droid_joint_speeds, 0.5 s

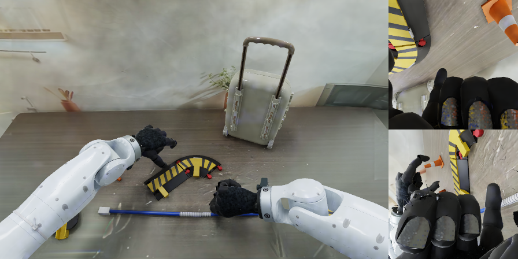R joints -65 -36 27 -101 -122 -10 -28, 376 -86 62, 32 7 -95, -16 -98 -12, 31, tips 5 -140 200, 6 -175 192, 3 -134 103, 12 -132 88, 23 -131 82. L joints 65 -58 -49 -82 65 -13 -14, 528 109 77, -6 -25 -97, 97 -26 1, 62, tips -56 123 191, -47 197 187, -32 128 99, -19 132 92, -5 139 85. Camera 79 -11 700, 67 2 -74, 0 -100 -2

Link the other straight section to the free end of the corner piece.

[-0.24, 0.25, 0.12, -0.19, 0.29, 0.17, 0.29, 0.63, 0.000, 0.000, 0.000, 0.000, 0.000, 0.000, 0.000, 0.000, 0.000, 0.000, 0.000, 0.000, 0.000, 0.000, 0.000, 0.00, 0.00, 0.00, 0.00, 0.00, 0.00, 0.00, 0.30, 0.000, 0.000, 0.000, 0.000, 0.000, 0.000, 0.000, 0.000, 0.000, 0.000, 0.000, 0.000, 0.000, 0.000, 0.000]
